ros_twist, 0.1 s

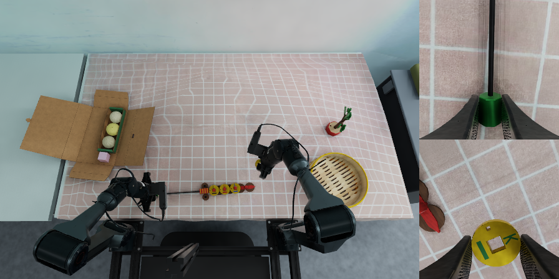R 253 -221 76, 3 13 -99, 92 -39 -2, 41. L 145 199 22, 1 -22 -98, -100 -7 0, 19. Camera 6 -21 1016, 35 0 -94, 0 -100 0

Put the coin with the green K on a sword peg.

right_twist: {linear: {x: -0.198, y: 0.135, z: -0.010}, angular: {x: 0.00, y: -0.01, z: 0.18}}
right_gripper: {position: 0.028}
left_twist: {linear: {x: 0.000, y: 0.000, z: 0.000}, angular: {x: 0.00, y: 0.00, z: 0.00}}
left_gripper: {position: 0.005}
